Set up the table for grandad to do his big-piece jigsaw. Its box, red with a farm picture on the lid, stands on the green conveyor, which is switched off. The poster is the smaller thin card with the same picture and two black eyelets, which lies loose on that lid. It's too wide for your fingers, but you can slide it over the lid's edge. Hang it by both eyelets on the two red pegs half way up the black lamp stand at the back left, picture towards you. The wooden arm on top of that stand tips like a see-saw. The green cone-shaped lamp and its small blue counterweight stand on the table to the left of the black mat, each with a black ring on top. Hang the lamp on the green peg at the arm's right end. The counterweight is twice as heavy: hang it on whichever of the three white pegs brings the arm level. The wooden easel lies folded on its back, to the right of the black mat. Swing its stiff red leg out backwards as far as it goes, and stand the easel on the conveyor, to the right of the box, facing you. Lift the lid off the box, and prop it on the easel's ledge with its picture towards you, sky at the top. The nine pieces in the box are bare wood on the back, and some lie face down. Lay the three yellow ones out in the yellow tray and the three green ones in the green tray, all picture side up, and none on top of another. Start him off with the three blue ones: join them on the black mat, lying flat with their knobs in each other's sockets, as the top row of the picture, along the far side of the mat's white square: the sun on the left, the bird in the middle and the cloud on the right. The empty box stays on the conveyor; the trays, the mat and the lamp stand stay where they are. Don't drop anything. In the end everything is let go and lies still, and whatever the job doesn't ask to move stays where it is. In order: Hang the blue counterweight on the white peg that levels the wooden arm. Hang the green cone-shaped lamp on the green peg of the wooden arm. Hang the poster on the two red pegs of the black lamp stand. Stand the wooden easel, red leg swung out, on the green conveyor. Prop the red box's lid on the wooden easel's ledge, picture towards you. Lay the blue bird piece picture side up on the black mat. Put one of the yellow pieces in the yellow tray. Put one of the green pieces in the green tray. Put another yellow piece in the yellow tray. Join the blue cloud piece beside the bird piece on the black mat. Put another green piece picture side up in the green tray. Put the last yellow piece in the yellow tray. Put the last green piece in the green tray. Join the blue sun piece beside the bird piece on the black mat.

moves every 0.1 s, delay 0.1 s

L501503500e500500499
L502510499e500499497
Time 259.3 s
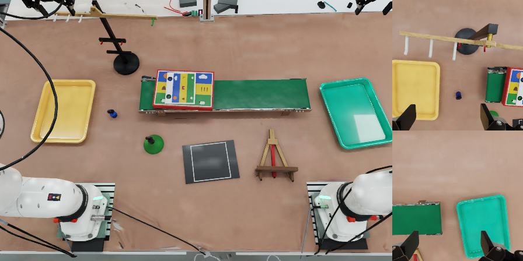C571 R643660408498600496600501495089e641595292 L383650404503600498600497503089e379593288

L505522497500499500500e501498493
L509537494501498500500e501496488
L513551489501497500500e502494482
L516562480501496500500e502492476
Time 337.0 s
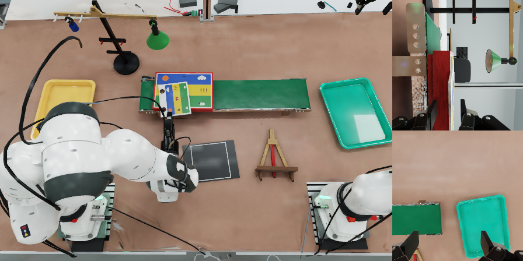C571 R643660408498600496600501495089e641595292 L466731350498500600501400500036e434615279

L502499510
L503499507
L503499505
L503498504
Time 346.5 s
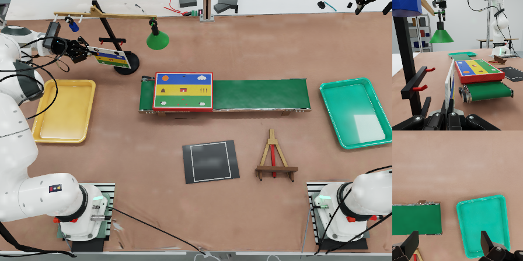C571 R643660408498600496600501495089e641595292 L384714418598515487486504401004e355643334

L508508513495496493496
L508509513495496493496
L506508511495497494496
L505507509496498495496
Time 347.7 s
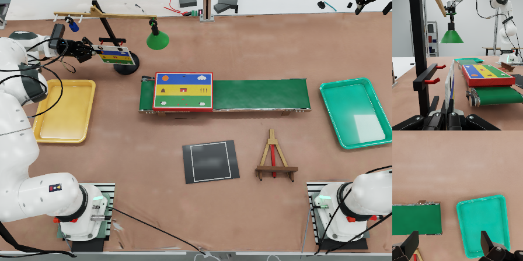C571 R643660408498600496600501495089e641595292 L386718423599508491491500400004e354648335

L499496498
L499495497
L499496498
L500498498
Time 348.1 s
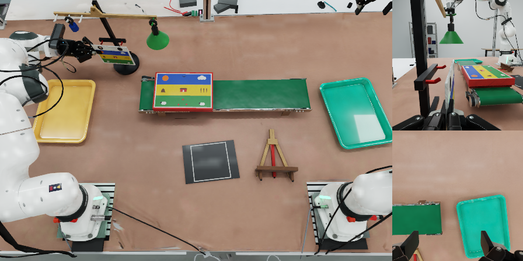C571 R643660408498600496600501495089e641595292 L386717423599507490490501401004e354649335

L501500498
L501500498
hold
L501500498
hold
hold
L501500498
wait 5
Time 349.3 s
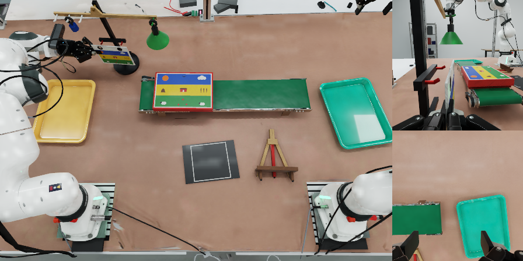C571 R643660408498600496600501495089e641595292 L386717422599507490490500401004e354649335

hold
hold
hold
L499502500
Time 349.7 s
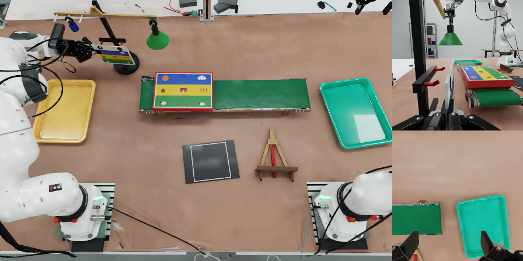C571 R643660408498600496600501495089e641595292 L387717422599507490490500401004e354648335

L499502500
L499502500
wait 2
L501500502500499501496
L501499504
L502498505500498501496
L502497507499497501496
L502497506499497501496
L501497505499497501496
L501498505
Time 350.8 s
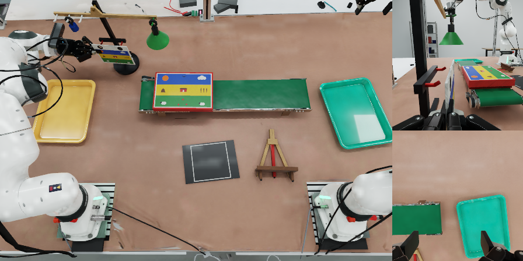C571 R643660408498600496600501495089e641595292 L387716422599508490490500400004e355648335

L501498505
L501499504
L501499504
L501499504
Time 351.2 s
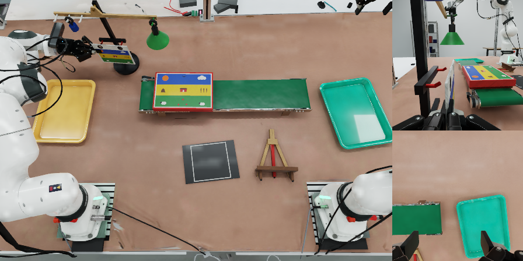C571 R643660408498600496600501495089e641595292 L387716423599509491491500400004e355647335

L501498504
L500498503
L500498503
hold
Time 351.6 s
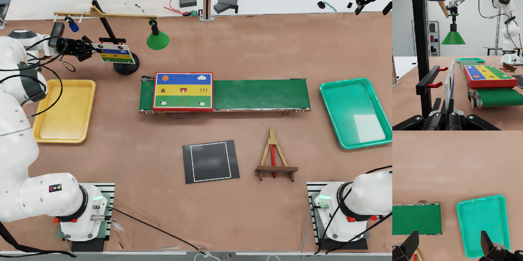C571 R643660408498600496600501495089e641595292 L387716423599509492492500400004e355646335

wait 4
L500501501
L500501502
L500501504
L500501505
L501502506
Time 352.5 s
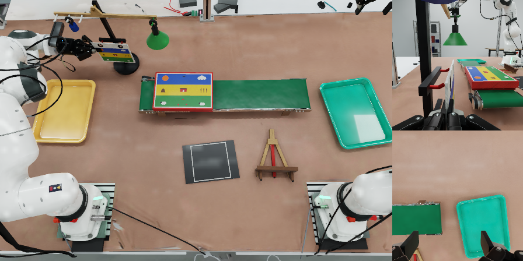C571 R643660408498600496600501495089e641595292 L387715424599509493493499400004e355646335

L501502507
L501504509
L501505511
L501506512
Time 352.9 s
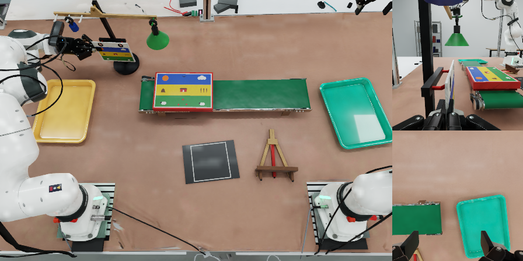C571 R643660408498600496600501495089e641595292 L387715425599509494494499400004e355647335

L501508513
L501508511
L501506509
L501505507
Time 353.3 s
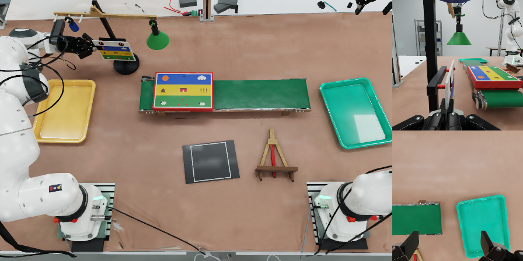C571 R643660408498600496600501495089e641595292 L387716427599509494494499400004e355648335

L500504505
L500504504
L500504504
L500503504
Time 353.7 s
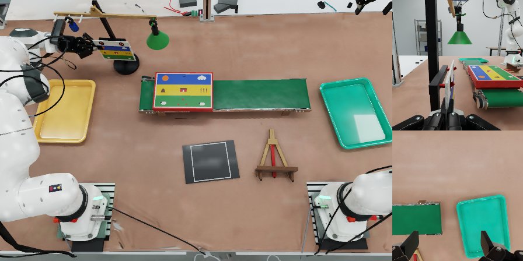C571 R643660408498600496600501495089e641595292 L388716428599509493494499400004e355650336

L499502503
L498499502
L498498500
L498497498
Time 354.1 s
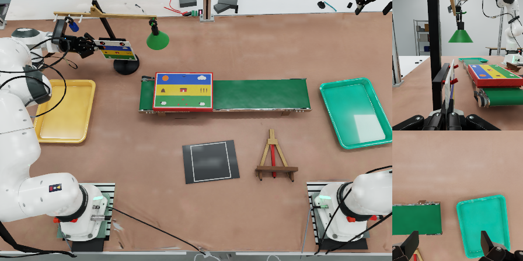C571 R643660408498600496600501495089e641595292 L388718429599509493493499400004e354652336

L499497497
L500497497
L500497497
L500498497
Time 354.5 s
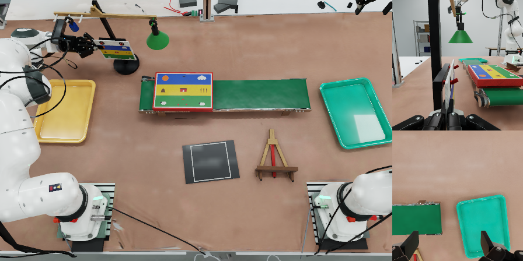C571 R643660408498600496600501495089e641595292 L387717429599509493493500400004e354653336

L500499498
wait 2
L500501499
L500502499
L500502499
L500502499
L500502499500500500519
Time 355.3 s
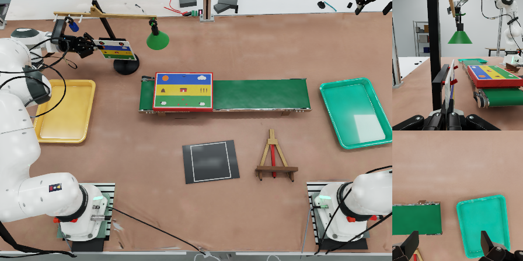C571 R643660408498600496600501495089e641595292 L387717429599508493493500400004e354653336

L500502499500500500519
L500502499500500500519
L500502499500500500508
L500502499
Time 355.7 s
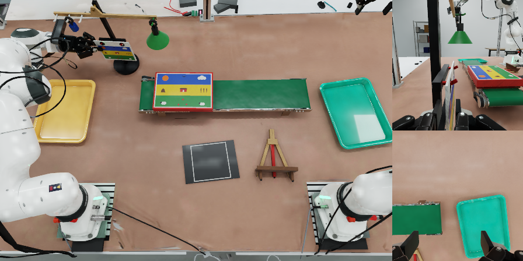C571 R643660408498600496600501495089e641595292 L387717429599508493493500400023e354653336

L500502499
L500502499
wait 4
L486498499501496500500
L471495498501492500500
L459493497501489500500
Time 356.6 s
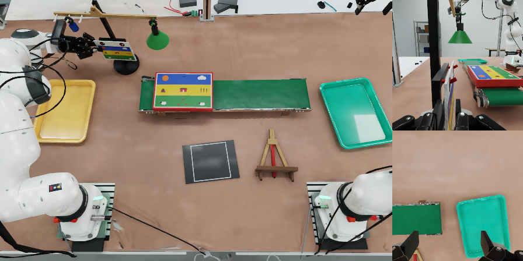C571 R643660408498600496600501495089e641595292 L386718428599508493494499400023e353652336

L465485485501490501500
L477478473501493501500
L491472462501496501500
L501476466
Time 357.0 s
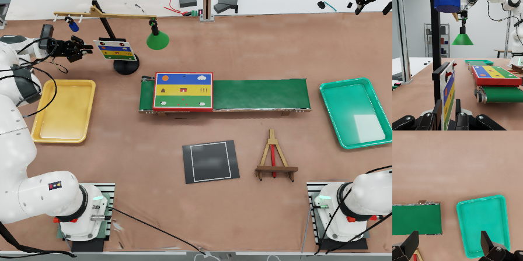C571 R643660408498600496600501495089e641595292 L375716425600507501501499400023e350647333

L504476462500499503500
L504477458499499504500
L503477453499499505500
L502481461500499505500
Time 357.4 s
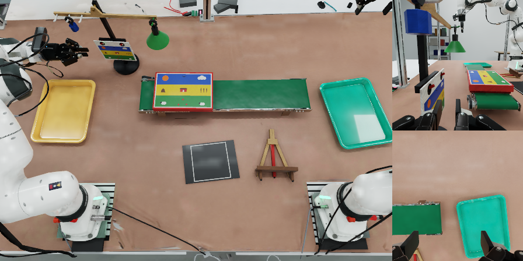C571 R643660408498600496600501495089e641595292 L375709414600507502502499400023e352633328

L508479462498497511500
L514478462497495518500
L521480467495493524500
L526477470495492527500
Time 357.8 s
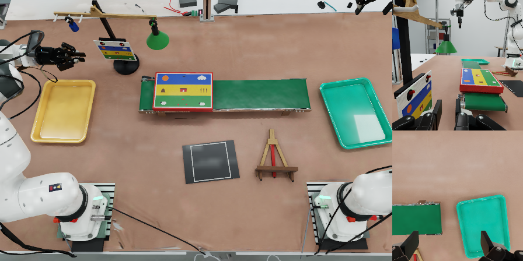C571 R643660408498600496600501495089e641595292 L376705406599515503504496400023e357621322

L527476472494491528500
L526477473494491528500
L523479473493491527500
L521480474494490526500
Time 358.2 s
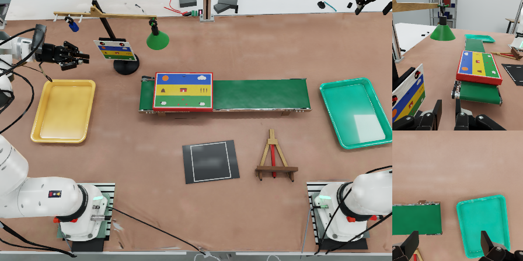C571 R643660408498600496600501495089e641595292 L385699398589545507512492401023e369602303

L519480476494490526500
L518480477495490526500
L518478478495490525500
L518478479495490525500
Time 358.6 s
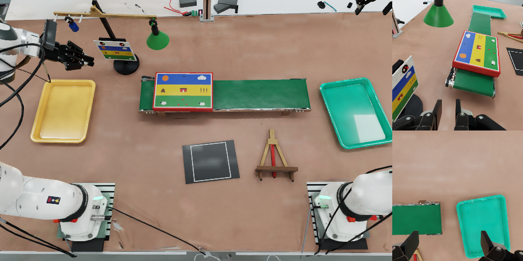C571 R643660408498600496600501495089e641595292 L392695392573567508521488403023e373592285

L518477480496490525500
L518477482496491525500
L517477483497491524500
L517477485497490524500
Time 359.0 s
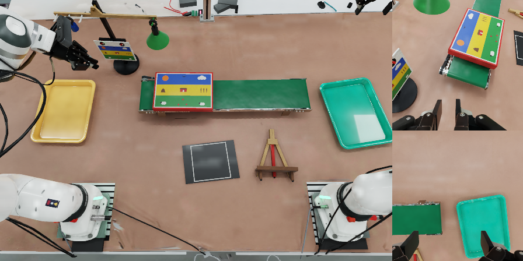C571 R643660408498600496600501495089e641595292 L399691385552585506531488406023e374589270

L517477486497490524500
L517477487498490524500
L516478489498491523500
L514479490498492520500
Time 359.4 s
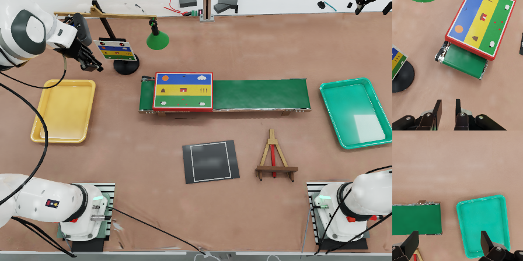C571 R643660408498600496600501495089e641595292 L405686379528596504540492409023e376588262

L511480492498493516500
L505482497499495510500
L503483500500495508500
L501484500500496508500
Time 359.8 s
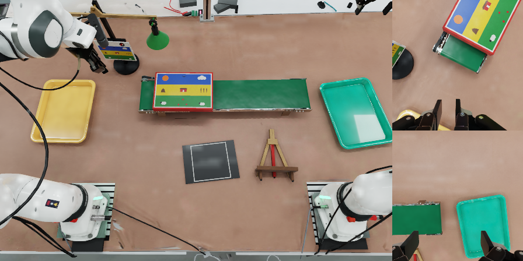C571 R643660408498600496600501495089e641595292 L409684376515599502544495410023e378588260

L502484500499496508500
L504483500499496508500
L505483501499496508500
L505483501500496508500
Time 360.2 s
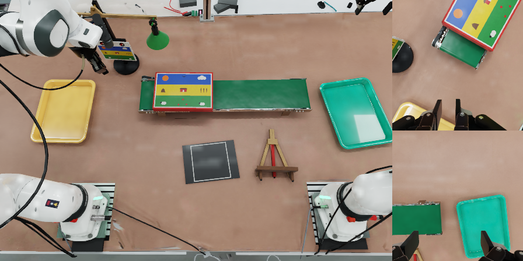C571 R643660408498600496600501495089e641595292 L410683374508600500546497411023e378588260

L504485503500496507500
L502488505500497504500
L501489507501497502500
L499491508501497501500
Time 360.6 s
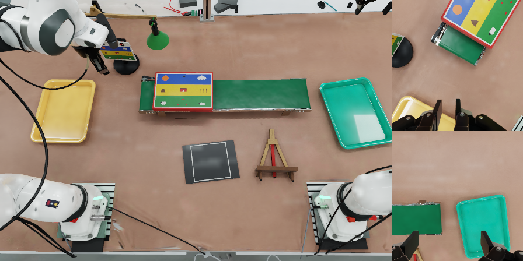C571 R643660408498600496600501495089e641595292 L411681372502600499548498412023e379588259

L499491509
L499491509
L499492508
L500495506
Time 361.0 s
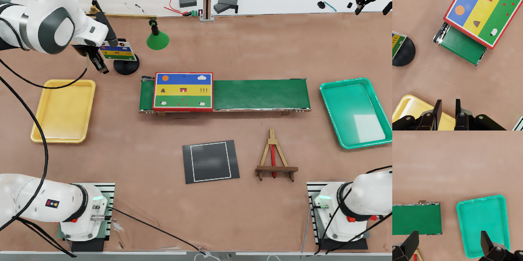C571 R643660408498600496600501495089e641595292 L411679373502600500549500413023e379588260

L500499504
L501502502
L501503500
hold
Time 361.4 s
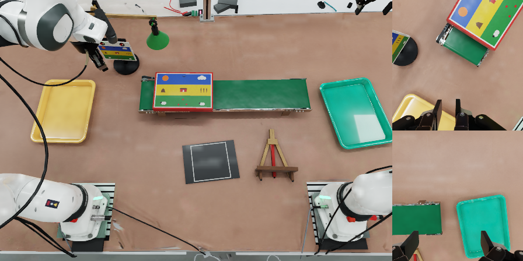C571 R643660408498600496600501495089e641595292 L411679375501600500550499413023e379588260

hold
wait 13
R495505499e499500500
R480518496498499502500e497500500
R457539489496498503500e493499499
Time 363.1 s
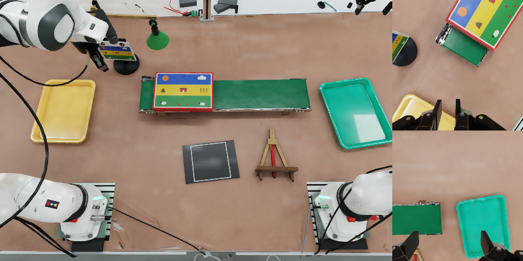C571 R642660408498600496600501495089e640595292 L411679375501600500550500413023e379588261

R431563479493498505500e489499498
R410585465491498506500e485499496
R430569470493499504500e488499496
R427576455492499504500e487498493
